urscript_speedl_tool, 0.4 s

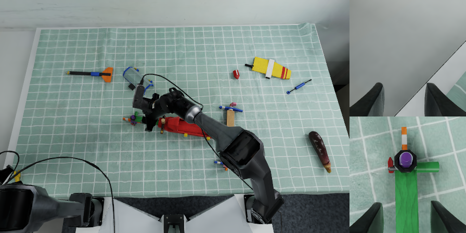R -114 847 321, -49 87 9, 16 -1 99, 37. L -639 826 107, -62 57 53, 70 11 70, 32. Camera 928, 0 93 36, 100 0 0

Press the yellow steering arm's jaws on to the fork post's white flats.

speedl(in_tool([0.000, 0.000, 0.000, 0.00, 0.00, 0.00]), a=5) # right
rq_move(160) # right
speedl(in_tool([-0.103, 0.005, -0.046, -0.25, 0.08, 0.21]), a=5) # left
rq_move(176) # left
